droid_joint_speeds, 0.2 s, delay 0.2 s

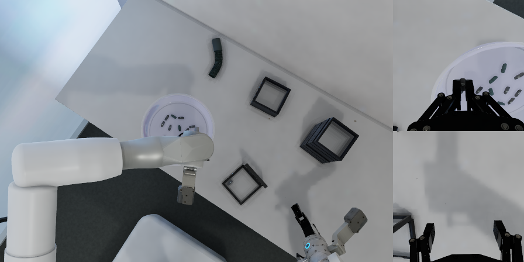R joints 52 54 -54 -105 143 27 -73, 469 -225 97, 36 12 -93, -30 -92 -24, 72. L joints -109 26 125 -83 -9 -16 -65, 453 135 85, 0 0 -100, -40 92 0, 6. Camera 397 95 1158, 11 7 -99, 53 -85 0

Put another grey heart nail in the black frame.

[0.00, 0.00, 0.00, 0.00, 0.00, 0.00, 0.00, 0.00, -0.14, -0.32, 0.21, 0.08, -0.12, -0.16, 0.20, 0.95]
